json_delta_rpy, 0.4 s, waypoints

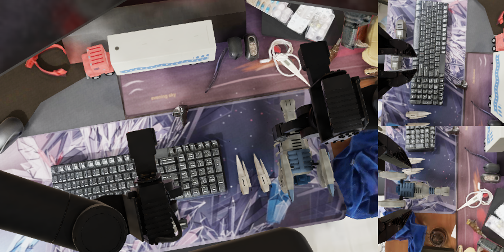R 301 -227 149, 0 1 -100, 0 -100 -1, 93. L 241 91 124, 21 1 -98, 4 -100 0, 29. Camera 167 36 1088, 19 -3 -98, -17 -99 0

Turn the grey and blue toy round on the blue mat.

{"right": {"position": {"x": 1.0, "y": 0.1, "z": 3.4}, "rotation": {"roll": 0.0, "pitch": -0.2, "yaw": 0.1}}, "left": {"position": {"x": -0.1, "y": 0.0, "z": 0.0}}}
